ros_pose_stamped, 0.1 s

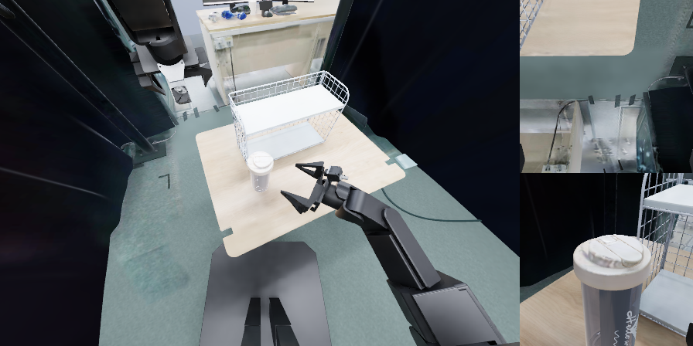R 413 -69 175, 51 85 -11, 86 -51 0, 99. L 596 218 336, 39 16 -91, -37 93 1, 99. Base. Camera 218 24 544, 50 0 -86, 0 -100 0
right_pose: {position: {x: 0.4130, y: -0.0687, z: 0.1748}, orientation: {x: -0.647, y: -0.370, z: -0.580, w: 0.329}}
right_gripper: {position: 0.0991}
left_pose: {position: {x: 0.5962, y: 0.2176, z: 0.3364}, orientation: {x: -0.184, y: 0.959, z: 0.044, w: 0.212}}
left_gripper: {position: 0.0994}
base: {forward: 0.0000, left: 0.0000, turn_left: 0.000}

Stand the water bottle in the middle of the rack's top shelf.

right_pose: {position: {x: 0.4135, y: -0.0687, z: 0.1752}, orientation: {x: -0.643, y: -0.372, z: -0.585, w: 0.327}}
right_gripper: {position: 0.1000}
left_pose: {position: {x: 0.5961, y: 0.2175, z: 0.3364}, orientation: {x: -0.184, y: 0.959, z: 0.043, w: 0.212}}
left_gripper: {position: 0.0992}
base: {forward: 0.0000, left: 0.0001, turn_left: 0.000}
